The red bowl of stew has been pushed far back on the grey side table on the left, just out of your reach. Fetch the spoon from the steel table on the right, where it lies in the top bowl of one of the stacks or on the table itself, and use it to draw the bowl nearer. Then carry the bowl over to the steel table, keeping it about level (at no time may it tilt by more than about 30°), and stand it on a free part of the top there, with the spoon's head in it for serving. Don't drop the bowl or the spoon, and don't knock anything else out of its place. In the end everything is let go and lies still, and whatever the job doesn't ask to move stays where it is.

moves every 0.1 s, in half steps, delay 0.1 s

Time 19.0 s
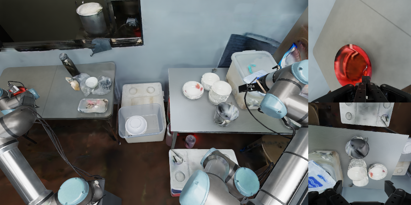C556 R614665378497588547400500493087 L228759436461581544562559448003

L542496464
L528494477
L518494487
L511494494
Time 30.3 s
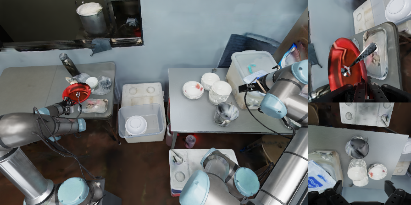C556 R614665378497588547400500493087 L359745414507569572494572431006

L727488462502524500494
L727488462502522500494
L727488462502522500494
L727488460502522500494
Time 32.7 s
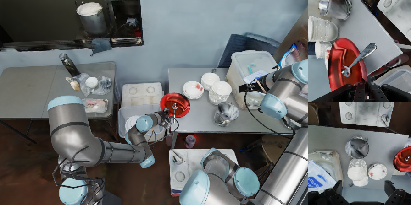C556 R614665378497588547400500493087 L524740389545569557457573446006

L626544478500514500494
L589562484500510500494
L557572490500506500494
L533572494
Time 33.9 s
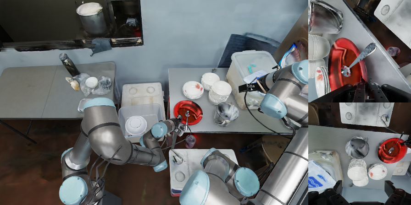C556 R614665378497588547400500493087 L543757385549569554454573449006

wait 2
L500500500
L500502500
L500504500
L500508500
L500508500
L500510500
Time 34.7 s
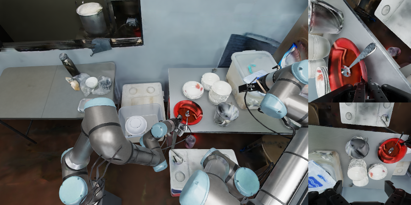C556 R614665378497588547400500493087 L543757385549568554454573449006

L500510500
L500510500
L500510500
L500510500
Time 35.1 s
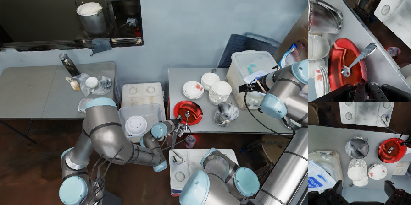C556 R614665378497588547400500493087 L543758385549568554454573449006

L500508498
L500508498
L500506498
L500508498
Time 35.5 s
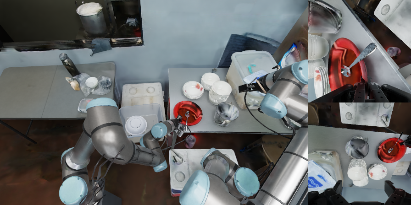C556 R614665378497588547400500493087 L543759385549568554454573449006

L500508500
L500510500
L500510498
L500510498
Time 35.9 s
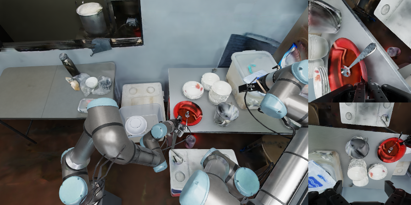C556 R614665378497588547400500493087 L543760385549568554454573449006

L500510498
L498512498
L498512498
L500500500
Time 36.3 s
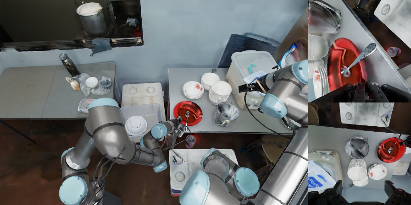C556 R614665378497588547400500493087 L543760386550568554455574450006

L500500500500500500494
L500498500
L498496498
L498494498
L498494498
L498494498500500500520
L498496498500500500520
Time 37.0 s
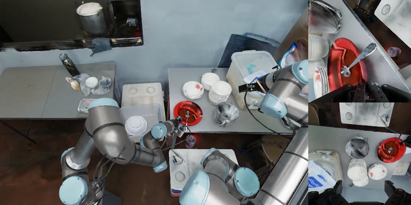C556 R614665378497588547400500493087 L543760386550568554455574450006

L497494496500500500520
L495492495500500500520
L488484488500500500507
L482476479
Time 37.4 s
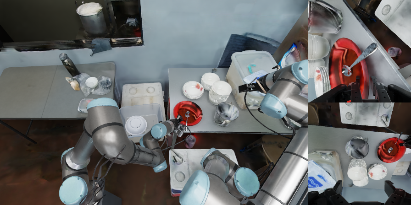C556 R614665378497588547400500493087 L543759385550567554455574450026

L472462468
L464450460
L454428449
L447410442
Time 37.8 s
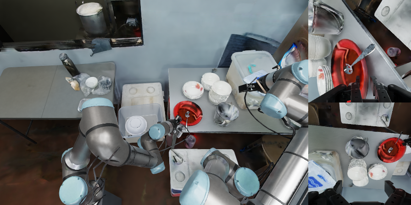C556 R614665378497588547400500493087 L540754382550567554455574450026

L442394435
L440386433
L447400442
L455418451
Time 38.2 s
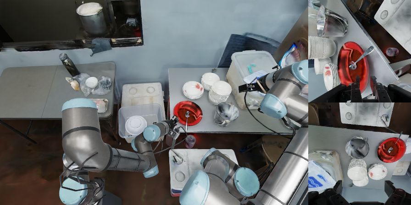C556 R614665378497588547400500493087 L534742375550567554455574450026

L470446467
L482468479
L490484490
L495494495
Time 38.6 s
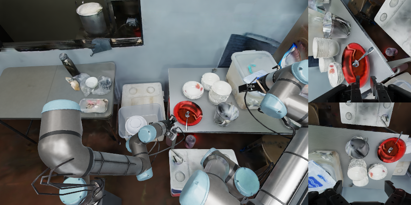C556 R614665378497588547400500493087 L529734370550567555455574450026

hold
hold
hold
hold
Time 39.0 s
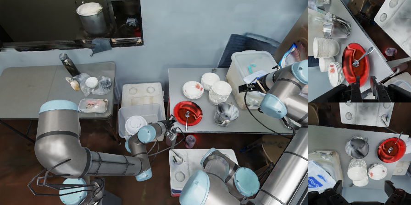C556 R614665378497588547400500493087 L529733370550567554455574450026

hold
hold
hold
hold
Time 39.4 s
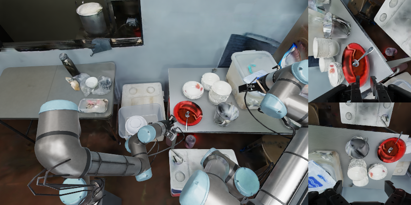C556 R614665378497588547400500493087 L529733370550568554455574450026

hold
hold
hold
hold
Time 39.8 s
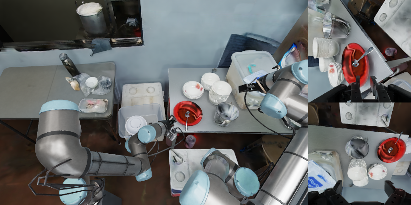C556 R614665378497588547400500493087 L529734370550568554455574450026

hold
hold
hold
hold
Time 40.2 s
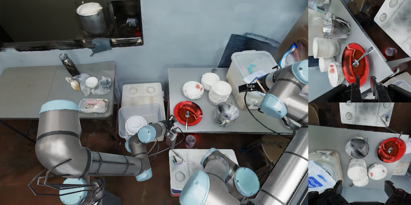C556 R614665378497588547400500493087 L529733370550568554455574450026

done
